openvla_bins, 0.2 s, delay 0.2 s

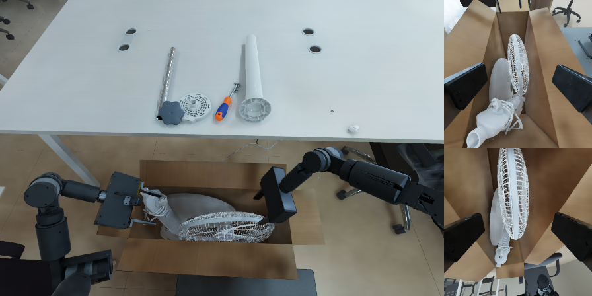R 137 221 786, -35 62 71, 8 77 -63, 86. L -228 205 734, 79 36 50, -9 87 -49, 86. Camera 1331, -1 -51 -86

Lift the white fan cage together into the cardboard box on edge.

done
